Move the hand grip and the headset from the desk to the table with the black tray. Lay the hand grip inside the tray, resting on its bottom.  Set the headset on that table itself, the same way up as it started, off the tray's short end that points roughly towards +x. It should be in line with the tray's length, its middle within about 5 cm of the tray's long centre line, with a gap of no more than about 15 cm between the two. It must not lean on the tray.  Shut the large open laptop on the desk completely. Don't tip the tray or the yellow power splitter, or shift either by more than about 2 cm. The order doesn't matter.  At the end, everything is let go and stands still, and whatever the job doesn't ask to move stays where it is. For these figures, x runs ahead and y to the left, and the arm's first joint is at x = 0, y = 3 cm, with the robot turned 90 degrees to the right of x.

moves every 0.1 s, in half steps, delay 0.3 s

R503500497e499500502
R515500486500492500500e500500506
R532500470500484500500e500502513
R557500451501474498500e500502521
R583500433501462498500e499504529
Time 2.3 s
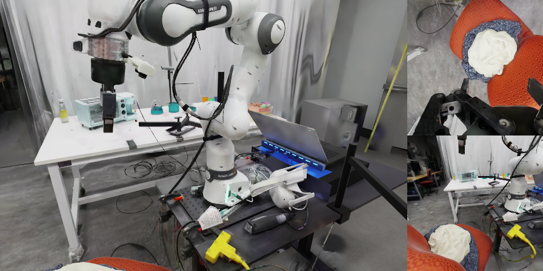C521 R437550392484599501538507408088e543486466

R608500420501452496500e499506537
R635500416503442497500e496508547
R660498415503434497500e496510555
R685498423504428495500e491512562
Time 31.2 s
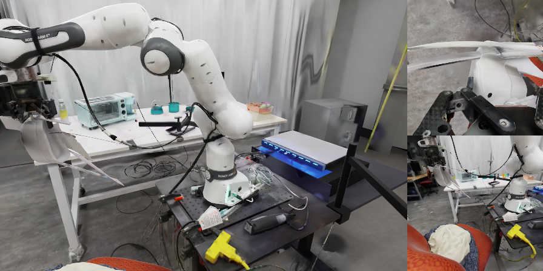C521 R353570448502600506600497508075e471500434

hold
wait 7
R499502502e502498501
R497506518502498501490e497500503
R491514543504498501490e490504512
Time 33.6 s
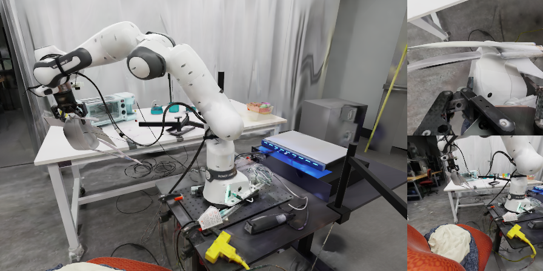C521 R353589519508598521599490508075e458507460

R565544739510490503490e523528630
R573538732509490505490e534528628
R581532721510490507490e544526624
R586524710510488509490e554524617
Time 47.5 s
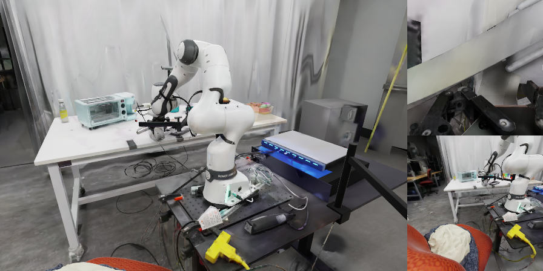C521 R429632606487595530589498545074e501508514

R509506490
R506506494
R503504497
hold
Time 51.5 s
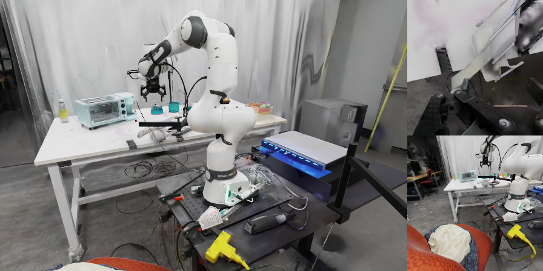C521 R427579597493594532598500521088e506488488

R503498497
R503498497
R503498497
R503498497
R503498497
R503498497
R503498497
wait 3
R502504499
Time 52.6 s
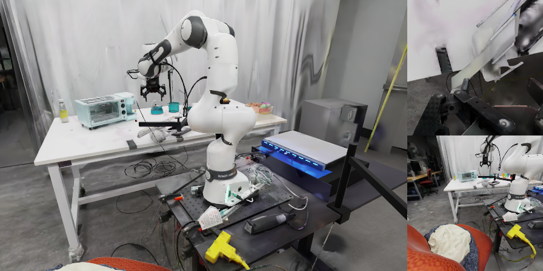C521 R427579597493594533598500521088e506488488

hold
hold
hold
hold
hold
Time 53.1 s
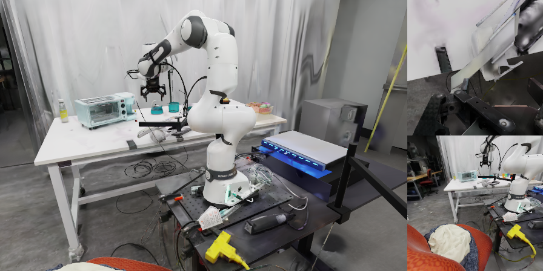C521 R427579597493594532598500521088e506488487

R486492490499504502500
R474486475498508501500
R445474448493516502500
R419464423489524501500
R389448399485532500500
R372436385483538501500
R365432381482542503500
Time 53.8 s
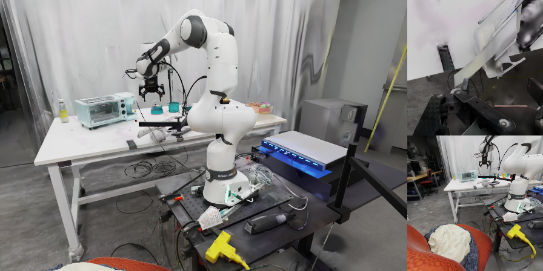C521 R424578593494595531598501518088e505488486

R364434383482544503500
R369444380480544504500
R370454379479544506500
R378466373479544506500
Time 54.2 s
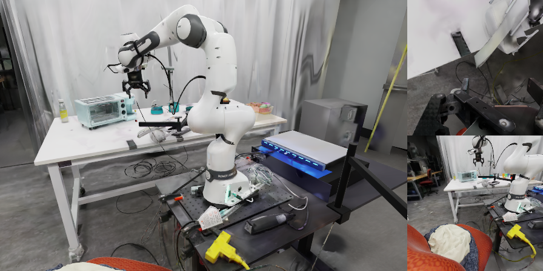C521 R405567571500597525600500499088e499488483

R384472366479544506500
R398478356479542506500
R406480348481542507500
R419486341484540505500
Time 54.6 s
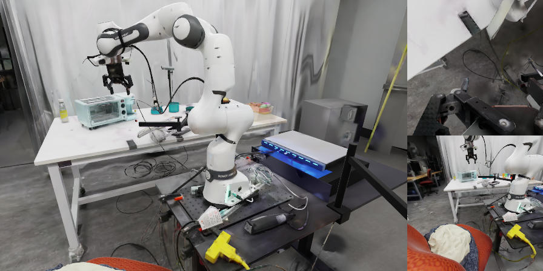C521 R389560549503598517598501480088e494489482

R428488338486540504500
R440494333488540505500
R450496330491538503500
R464498330493538504500
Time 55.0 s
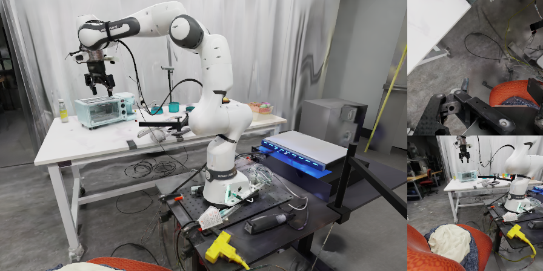C521 R378557527503599510594501465088e490490480

R476502327495538503500
R490502328497536503500
R499504326499536504500
R510504330501536504500
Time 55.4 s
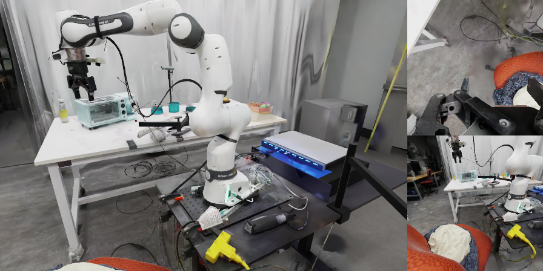C521 R370557499502600504587500450088e488489475

R516504331501536504500
R530506334503534505500
R540506336502532507500
R554506343504532507500
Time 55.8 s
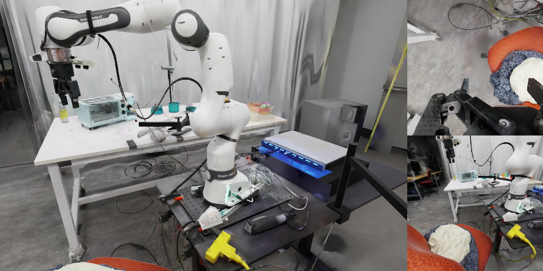C521 R371558466503600500577497437088e490487466

R565506348506532508500
R581504358508530509500
R590504362508528509500
R602504372510526507500e617502383
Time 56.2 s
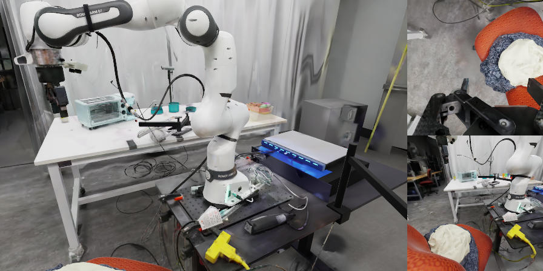C521 R378558441503600497570496429088e496484456

R610504379510526507500e625512392
R617504383510524509500
R621502386508524509500
R623502391508524509500
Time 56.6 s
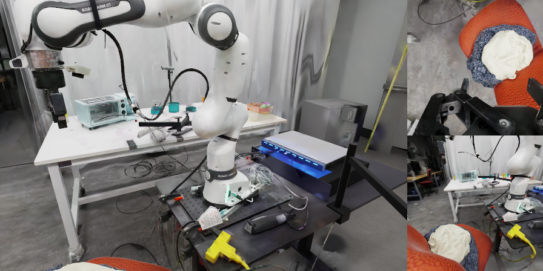C521 R395559413503600497562495421088e511484439

R625502392508524507500
R618502402507522504500
R607500411507520504500
R578502436506518502500
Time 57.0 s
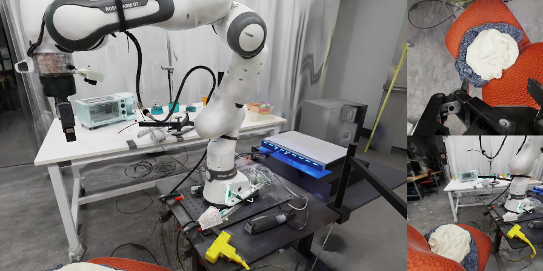C521 R413560392501600497555497416088e528487428

R556502452504514501500
R528504477504512499500
R511504493502510499500
R499504502502508499500
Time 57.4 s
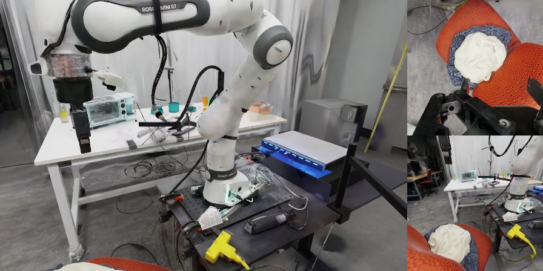C521 R427560380499600499550499414088e540491424

R497504503502506499500
R495502503502506499500
R495500503502506499500
R496500501
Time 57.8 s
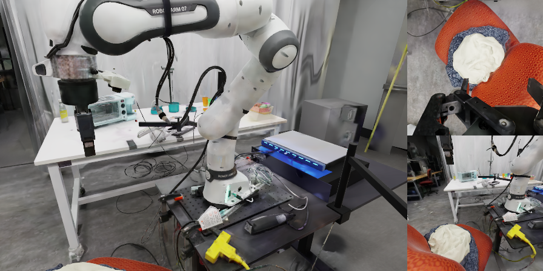C521 R430560378499600499548500412088e543493423

R496500501
R496500501
R496498501
R496498501
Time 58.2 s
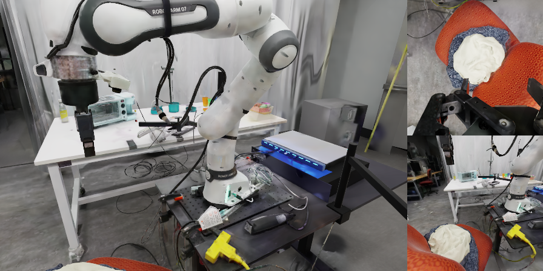C521 R430561378499600499546500411088e543493423

R496496499
R498496499
R498496499
hold
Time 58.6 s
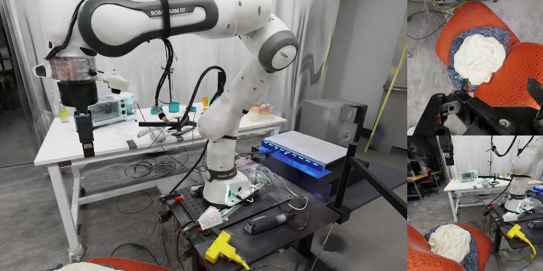C521 R430561378499600500546500411088e543493422

hold
hold
R502502499e499498504
R511502493e505498506
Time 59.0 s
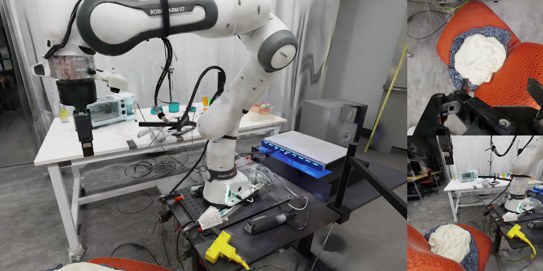C521 R430560378499600501546501411088e542493422

R521504486e509498511
R535506475501502498500e513496519
R550508465e518494529
R565512457501504498500e520490537
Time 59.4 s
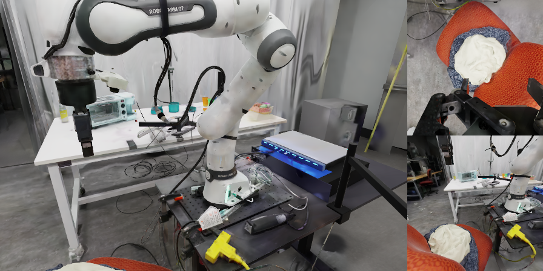C521 R430561378500600500546501411088e542492423

R577514453e523488549
R590518452501504496500e523486555
R600524453501506496500e522486563
R608528454501506496500e519484568
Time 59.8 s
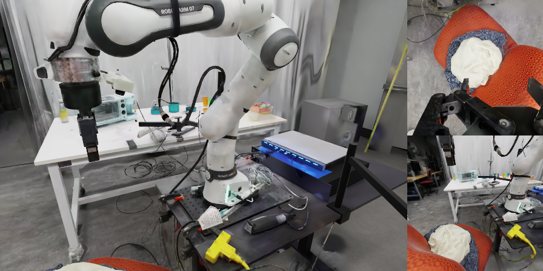C521 R438561371501600502544501410088e544491426

R618534455501506496500e515484574
R627538455503506497500e510482578
R634542457502508499500e503482580
R639546461504508499500e496482582
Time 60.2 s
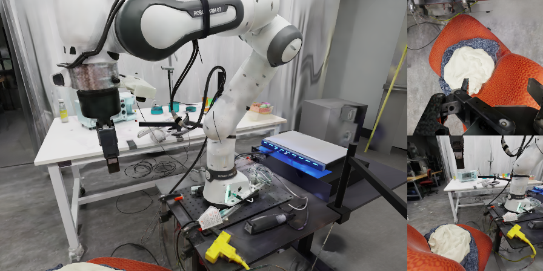C521 R451563364503600504542502409088e546490433

R648552466504508501500e488482580
R654556474506506502500e480482578
R660560484508506502500e475484574
R663564493507506504500e469484568
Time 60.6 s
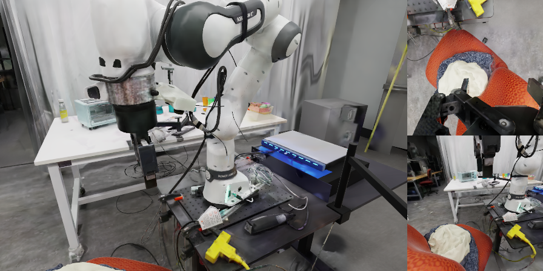C521 R475568356505599509539506408088e547488444

R664566504509506505500e462484562
R664570517508506507500e458486556
R665572528510504509500e454486549
R662574539509504511500e450488539
